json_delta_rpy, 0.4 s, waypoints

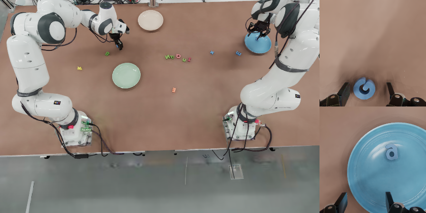R 568 -708 82, -1 1 -100, -45 -89 0, 59. L 576 279 9, 0 0 -100, -83 -55 0, 55. Camera -279 -1 1122, 31 -1 -95, -3 -100 0

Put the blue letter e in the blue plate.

{"right": {"position": {"x": -0.5, "y": 0.2, "z": 0.0}, "rotation": {"roll": 0.0, "pitch": -0.1, "yaw": 0.0}}, "left": {"position": {"x": 0.6, "y": 0.0, "z": 4.6}, "rotation": {"roll": 0.0, "pitch": -0.2, "yaw": 0.0}, "grip": 0.18}}
